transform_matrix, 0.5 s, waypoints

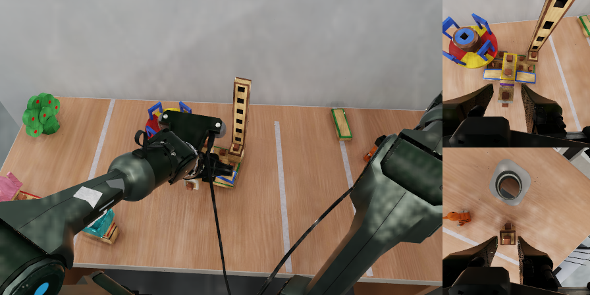R 283 -382 48, -1 1 -100, -85 -53 0, 35. L 276 45 103, 49 -7 -87, -15 -99 0, 53. Camera -112 -31 712, 58 3 -81, 6 -100 0
right matrix: 0.525 -0.851 -0.009 0.283 -0.851 -0.526 0.007 -0.382 -0.010 0.004 -1.000 0.048; gripper: 0.035
left matrix: 0.857 -0.148 0.494 0.276 -0.128 -0.989 -0.074 0.045 0.499 0.000 -0.867 0.103; gripper: 0.053

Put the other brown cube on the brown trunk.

right matrix: 0.536 -0.844 -0.009 0.283 -0.844 -0.536 0.007 -0.380 -0.011 0.004 -1.000 0.045; gripper: 0.000
left matrix: 0.859 -0.149 0.490 0.276 -0.132 -0.989 -0.069 0.046 0.495 -0.005 -0.869 0.102; gripper: 0.054
